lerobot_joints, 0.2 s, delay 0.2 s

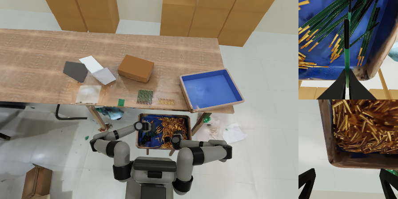R joints -46 60 -93 -132 -41 73 -65, 266 -218 -72, 3 -31 -95, 100 8 1, 89. L joints -29 44 -61 -120 -75 -22 -75, 369 43 -86, 29 4 -96, -6 100 2, 4. Camera -97 32 1214, 49 1 -87, 5 -100 2
{"right_j1.pos": -46.1, "right_j2.pos": 60.5, "right_j3.pos": -93.1, "right_j4.pos": -131.9, "right_j5.pos": -41.1, "right_j6.pos": 72.8, "right_j7.pos": -64.7, "right_grip.pos": 99, "left_j1.pos": -28.5, "left_j2.pos": 44.0, "left_j3.pos": -61.2, "left_j4.pos": -119.7, "left_j5.pos": -75.0, "left_j6.pos": -21.5, "left_j7.pos": -75.4, "left_grip.pos": 4}

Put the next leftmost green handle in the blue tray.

{"right_j1.pos": -46.1, "right_j2.pos": 60.5, "right_j3.pos": -93.1, "right_j4.pos": -131.9, "right_j5.pos": -41.1, "right_j6.pos": 72.8, "right_j7.pos": -64.7, "right_grip.pos": 100, "left_j1.pos": -24.8, "left_j2.pos": 37.0, "left_j3.pos": -61.8, "left_j4.pos": -109.0, "left_j5.pos": -80.9, "left_j6.pos": -23.9, "left_j7.pos": -69.7, "left_grip.pos": 0}
